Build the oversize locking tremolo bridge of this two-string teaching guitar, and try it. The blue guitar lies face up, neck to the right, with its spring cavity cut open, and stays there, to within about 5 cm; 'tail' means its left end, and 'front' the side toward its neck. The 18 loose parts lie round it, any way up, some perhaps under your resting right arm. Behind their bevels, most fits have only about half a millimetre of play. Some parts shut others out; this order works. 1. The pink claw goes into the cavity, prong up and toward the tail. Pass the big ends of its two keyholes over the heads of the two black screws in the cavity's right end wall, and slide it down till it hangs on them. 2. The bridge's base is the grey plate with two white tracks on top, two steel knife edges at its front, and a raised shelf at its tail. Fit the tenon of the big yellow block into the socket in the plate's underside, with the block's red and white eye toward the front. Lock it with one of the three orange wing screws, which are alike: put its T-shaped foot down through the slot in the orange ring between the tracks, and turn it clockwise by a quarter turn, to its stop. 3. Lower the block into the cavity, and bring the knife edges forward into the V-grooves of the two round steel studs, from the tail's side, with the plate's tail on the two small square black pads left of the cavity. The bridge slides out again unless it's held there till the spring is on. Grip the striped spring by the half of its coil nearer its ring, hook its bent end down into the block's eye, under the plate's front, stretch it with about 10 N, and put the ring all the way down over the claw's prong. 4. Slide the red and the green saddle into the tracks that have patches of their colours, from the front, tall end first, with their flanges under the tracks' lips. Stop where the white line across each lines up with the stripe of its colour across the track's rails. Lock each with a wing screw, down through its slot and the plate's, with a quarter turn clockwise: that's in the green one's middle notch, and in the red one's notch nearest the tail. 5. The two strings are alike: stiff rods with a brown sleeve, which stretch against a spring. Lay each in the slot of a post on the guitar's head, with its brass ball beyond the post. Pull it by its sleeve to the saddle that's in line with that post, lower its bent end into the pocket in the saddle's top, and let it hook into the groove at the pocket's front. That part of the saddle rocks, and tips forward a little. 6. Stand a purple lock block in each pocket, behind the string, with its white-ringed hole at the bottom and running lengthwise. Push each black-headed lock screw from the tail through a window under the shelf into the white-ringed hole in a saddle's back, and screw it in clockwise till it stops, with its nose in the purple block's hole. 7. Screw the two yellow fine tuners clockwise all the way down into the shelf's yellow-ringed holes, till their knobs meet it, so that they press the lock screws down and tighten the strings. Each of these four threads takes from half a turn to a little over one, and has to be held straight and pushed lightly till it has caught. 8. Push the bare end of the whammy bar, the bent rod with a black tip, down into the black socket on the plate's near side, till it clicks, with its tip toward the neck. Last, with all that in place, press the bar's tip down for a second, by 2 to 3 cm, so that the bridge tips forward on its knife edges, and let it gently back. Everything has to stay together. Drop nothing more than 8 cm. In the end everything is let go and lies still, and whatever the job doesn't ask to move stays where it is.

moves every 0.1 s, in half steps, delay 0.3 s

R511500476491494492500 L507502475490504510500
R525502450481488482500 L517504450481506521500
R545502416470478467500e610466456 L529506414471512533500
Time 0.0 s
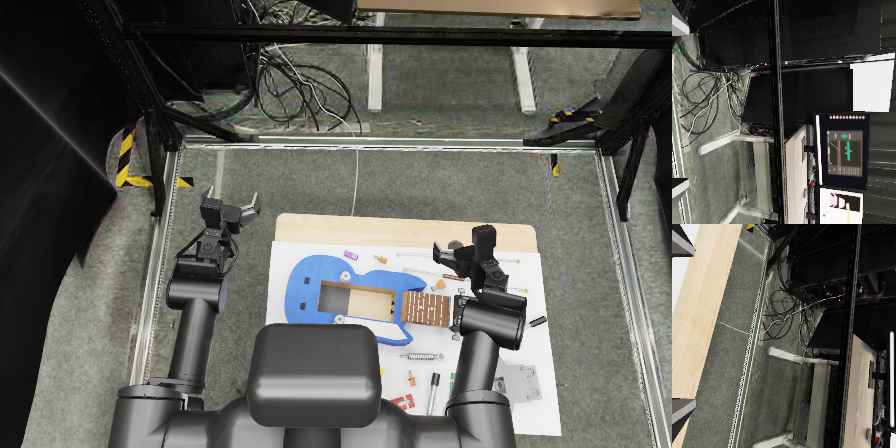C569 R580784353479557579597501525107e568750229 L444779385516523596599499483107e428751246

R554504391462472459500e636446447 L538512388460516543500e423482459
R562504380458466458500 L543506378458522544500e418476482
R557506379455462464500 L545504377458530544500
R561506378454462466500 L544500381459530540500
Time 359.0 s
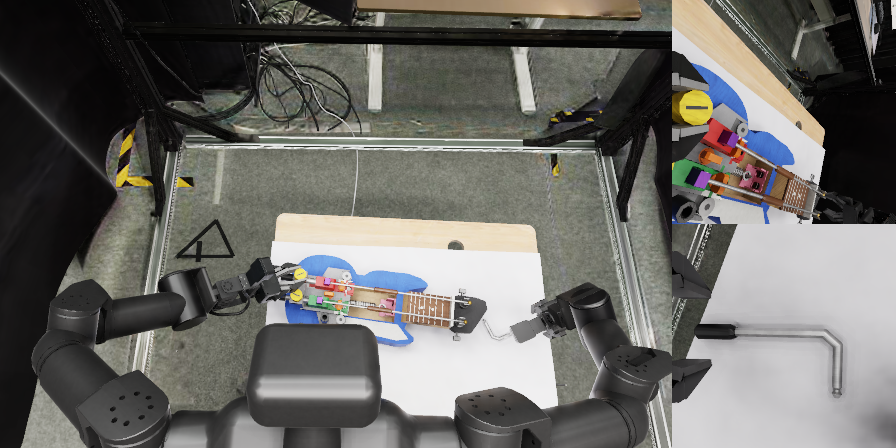C569 R648827306513599505461500592054e621707254 L484802332579550535540500409030e390715279

L497506497
L497506497
L497504497
L498504498
L498506498
L497506497
L497504497
L497504497
L497504497
L497504497
L497504497
L498504498
L498504500500500500514
L498504500500500500510
L500502498500500500506
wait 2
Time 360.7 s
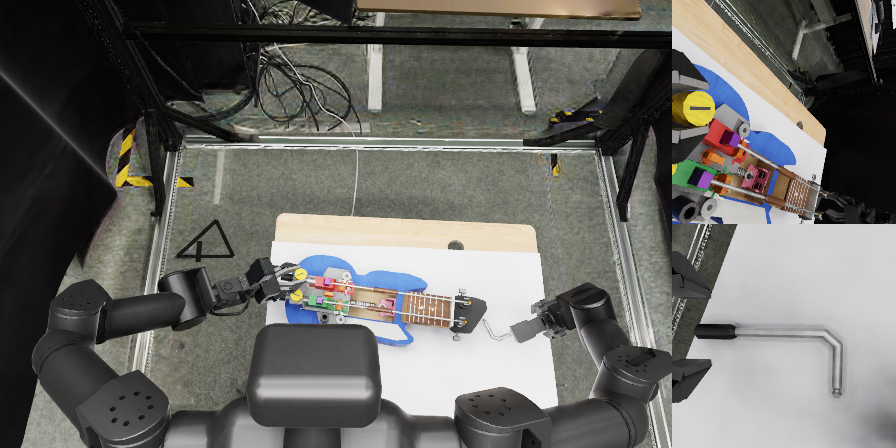C569 R648827306513599505461500592054e621707254 L484803332579551535541501409039e389715280

hold
L502498498493500515500
L502498498485500530500
L502494502477502550500
L501494504472500562500
L503488505484504544500
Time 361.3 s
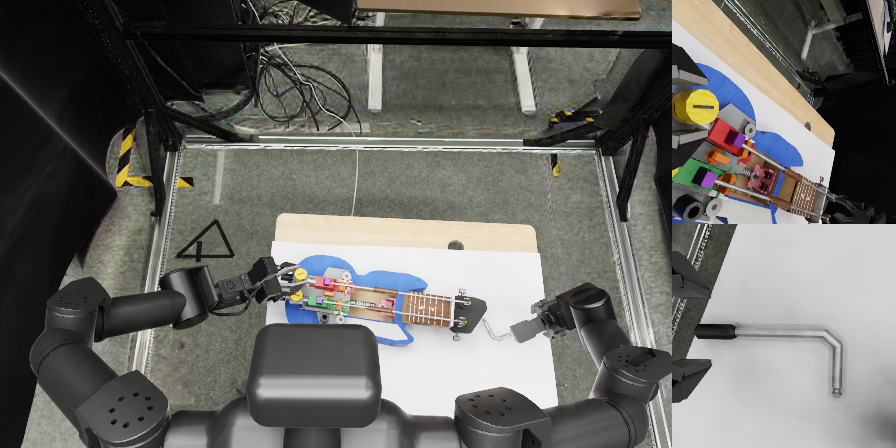C569 R648827306513599505461500592054e621707254 L484804331572561532541500409039e390712283

L505486507484506546500
L501494506474502564500
L516484514474498562500e638490583
L521484515476488554500e645504560
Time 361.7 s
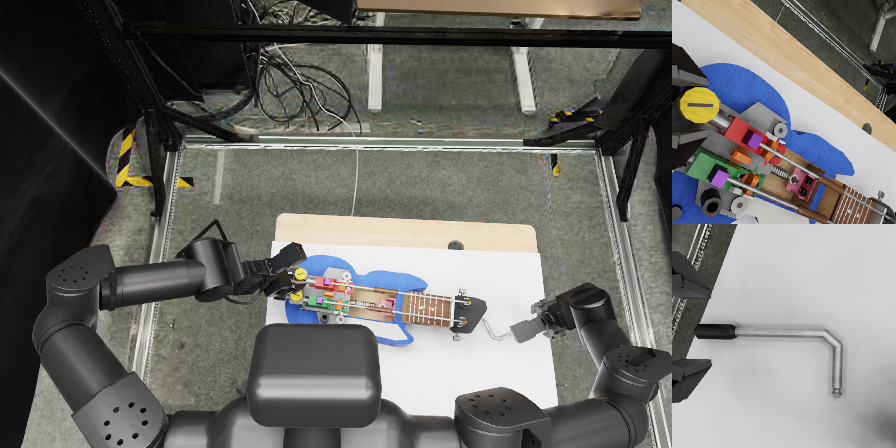C569 R648827306513599505461500592054e621707254 L482804330547586521542499409039e396704293

L520490510481464533500
L521494507490446516500
L506504501494432507500
L507506497496424499500
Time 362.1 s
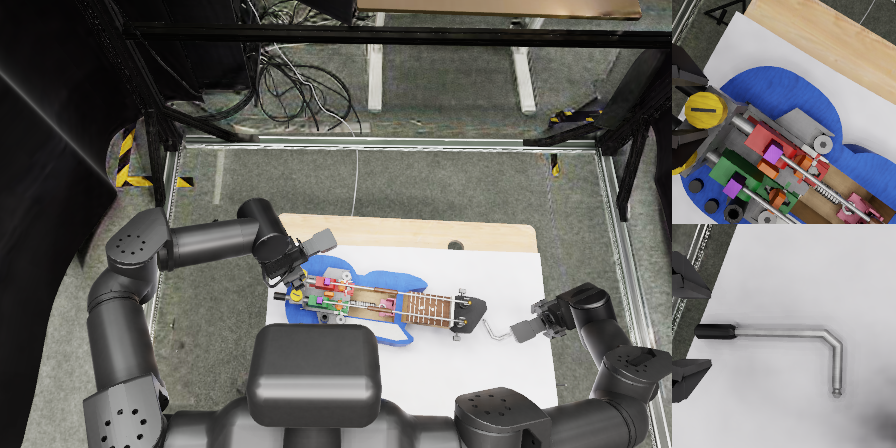C569 R648827306513599505461500592054e621707254 L482802331504600502554500416039e418704306

L498506498498420498500
L497506495498420498500e457554454
L502506492497438497500e468546460
L503506488497454497500
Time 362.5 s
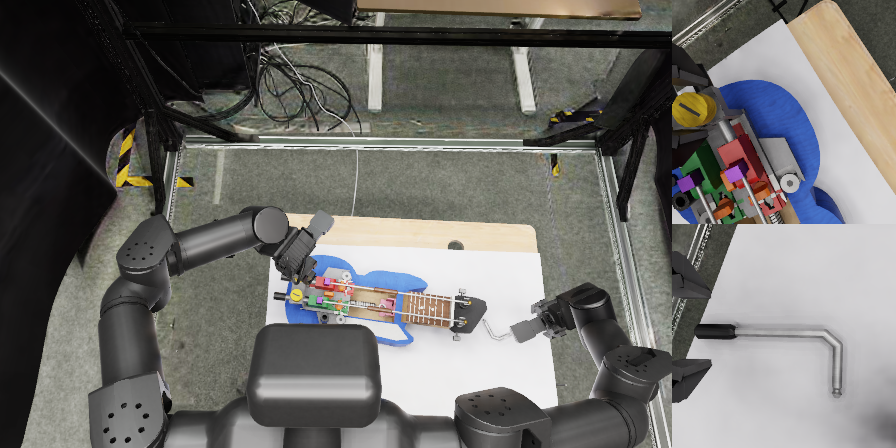C569 R648827306513599505461500592054e621707254 L483802332500600501586501450039e420710303

L503502495498476498500
L503500495498494498500
hold
hold
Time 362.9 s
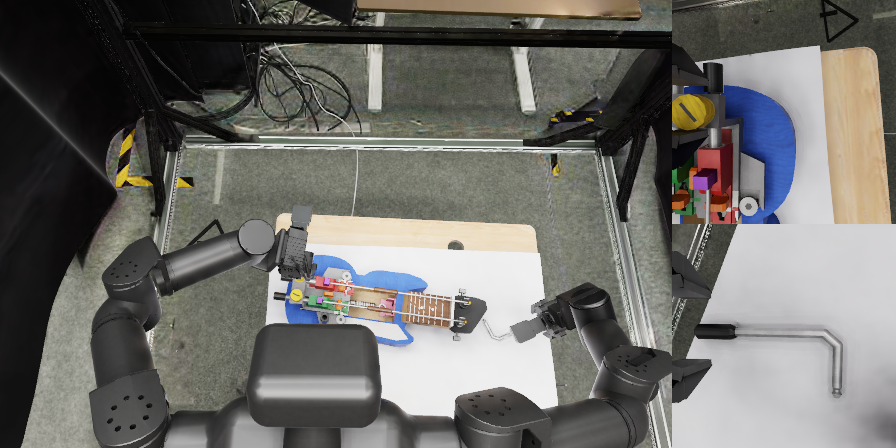C569 R648827306513599505461500592054e621707254 L483803331500600500599500489039e414717297

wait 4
L502500500500500500495
L504500501500500502495
L502502500500520502490
L502502500500540500490
L498498508502568500490
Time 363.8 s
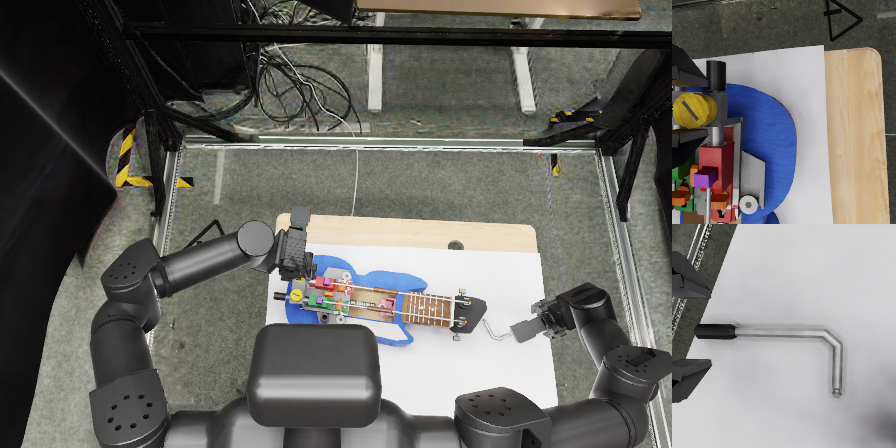C569 R648827306513599505461500592054e621707254 L483803331500600500599500490035e415717297

L500496508502590500490
L502496509502594500495
L505496507502594500495
L505494505503596503495
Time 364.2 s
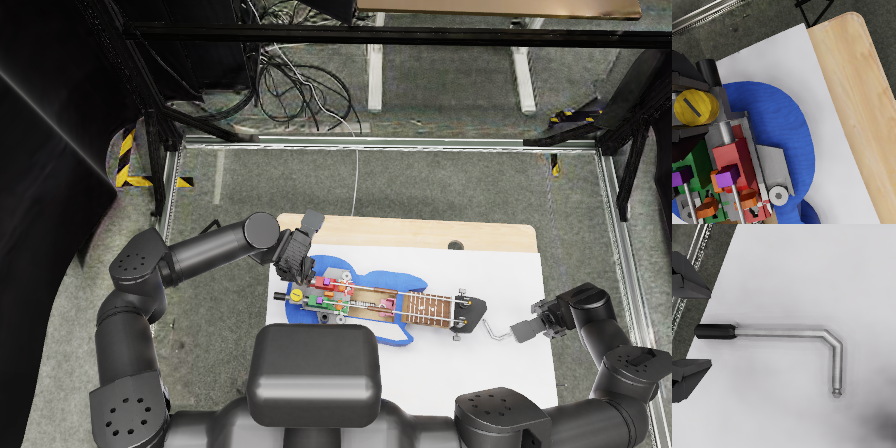C569 R648827306513599505461500592054e621707254 L483804330501600499583499445031e419712302

L505494503503598503505
L503494503504602501500
L502494502502606500500
L498494502502600502500
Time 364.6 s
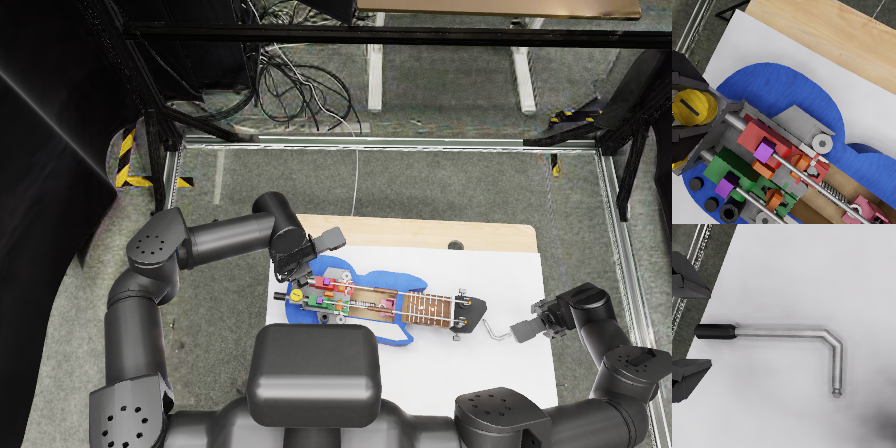C569 R648827306513599505461500592054e621707254 L483804331501600500530500405031e426702308

L498494502502598502500e508446512
L498494502502598502500e501460506
L498496502502596502500
L498498502502596502500
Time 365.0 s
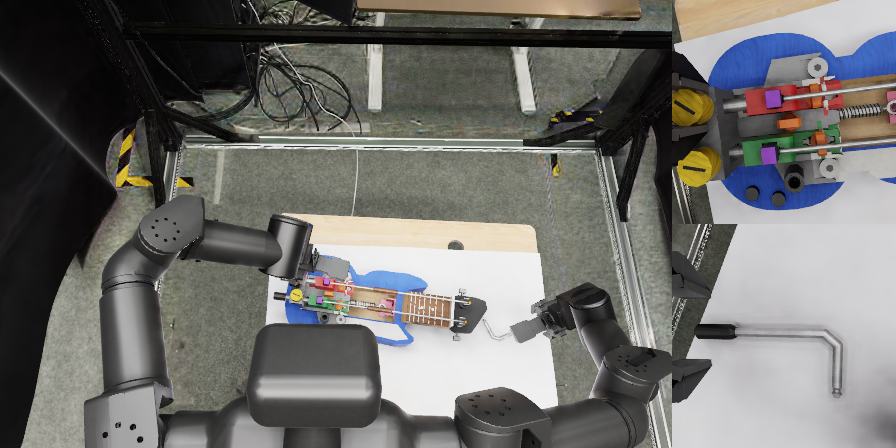C569 R648827306513599505461500592054e621707254 L483804331501600500465500406030e429690312

L497498503500596502500
L497498503500596502500e508496502
L499498504502596502500e506508499
L500500502500592500500
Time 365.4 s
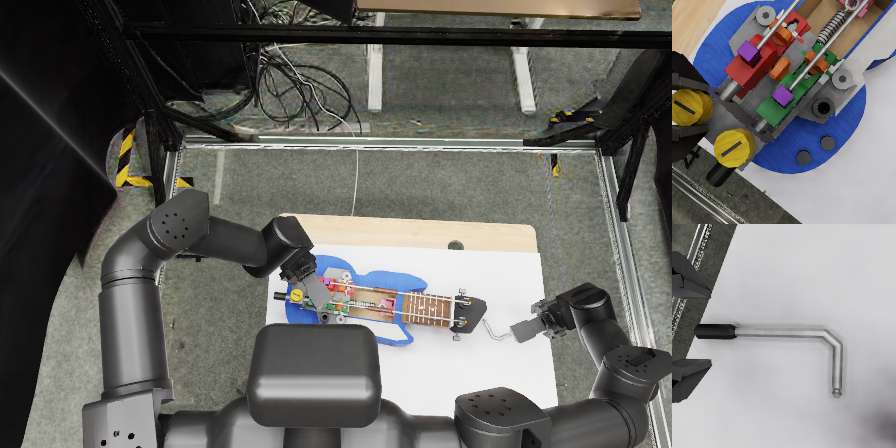C569 R648827306513599505461500592054e621707254 L483804331501600500407501462030e431683313

L499500504500592502500
L499498504500594502500e536502502
L501496504502596502500e527508500
L502498502502592502500
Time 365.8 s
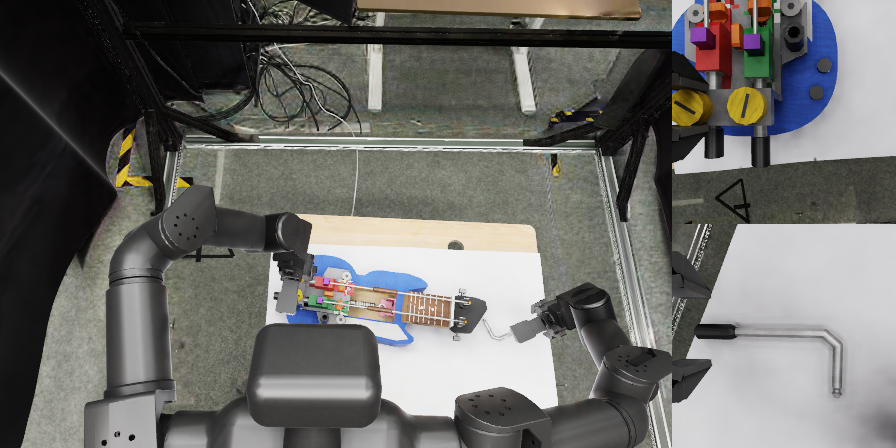C569 R648827306513599505461500592054e621707254 L483805332501600500406501533030e436683314

L502498502502594502500
L502498502502594502500e516492499
L500496502502594502500e502494500
L502498500500592500500
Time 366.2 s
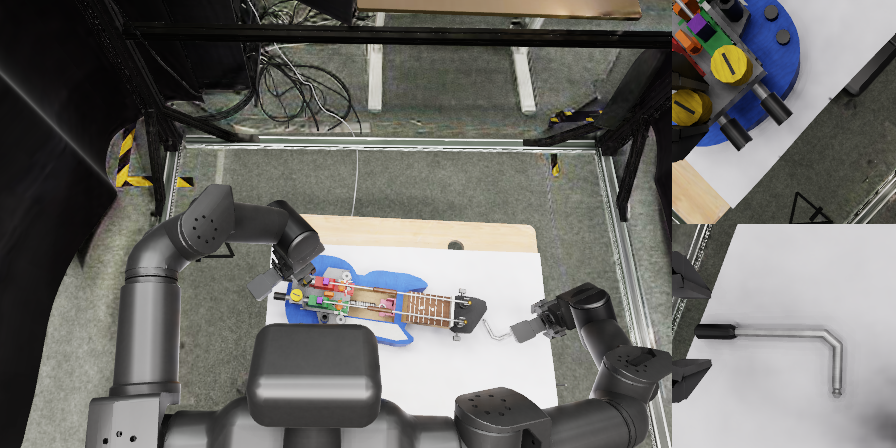C569 R648827306513599505461500592054e621707254 L484805332501600500451500587030e442682314

L500498500500594500500
L498498502502580500500e494484501
L495496503502562502500e484496501
L498498502500554500500
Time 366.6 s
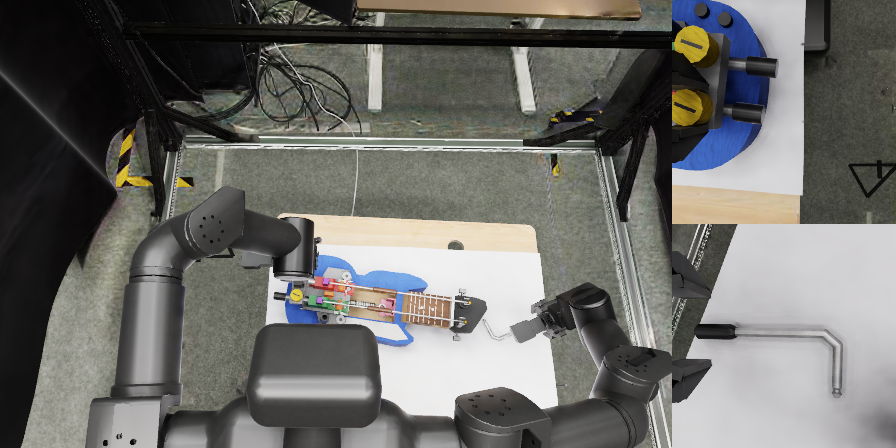C569 R648827306513599505461500592054e621707254 L484805332501600500512500599031e444680314

L498500502500556500500
L497498503502558500500
L497498503502558500500e484498501
L495496505502558502500e475504501
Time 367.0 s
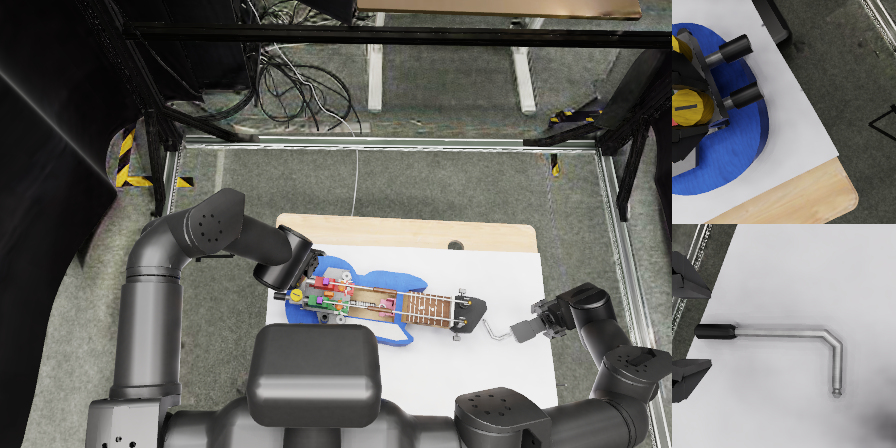C569 R648827306513599505461500592054e621707254 L484805331501600500561500579031e443678314

L497498503500554500500
L498500502500532500500
L497498503500508500500e494500501
L499498504e492502500
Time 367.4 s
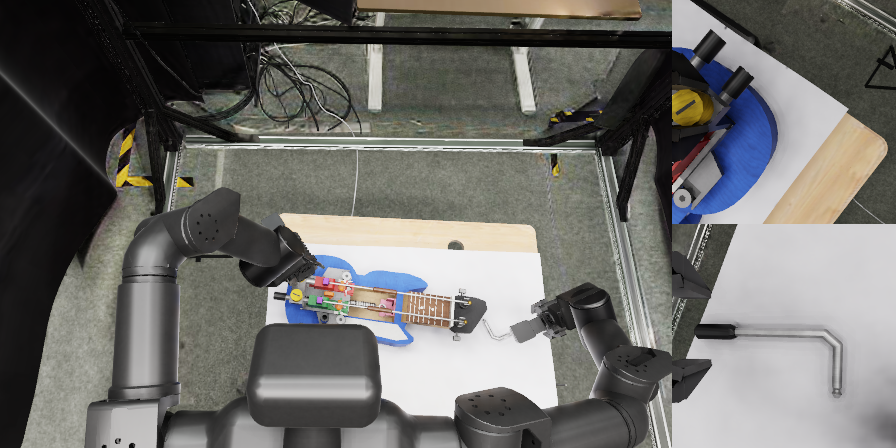C569 R648827306513599505461500592054e621707254 L484805331500600500587500550031e442677314

L499498504
L499498504
L499498504
L499498504
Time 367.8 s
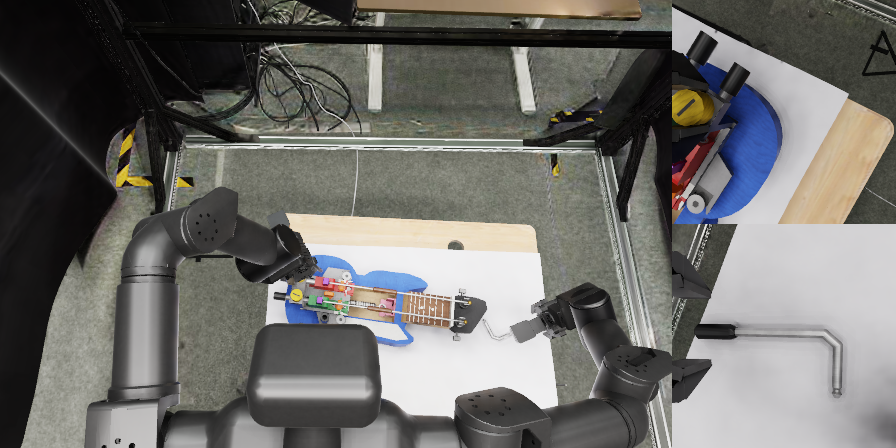C569 R648827306513599505461500592054e621707254 L484805331500600500591500542031e441676314

L499498504
L499498504502500500514
L499498504502500500509
L500500500500500500505
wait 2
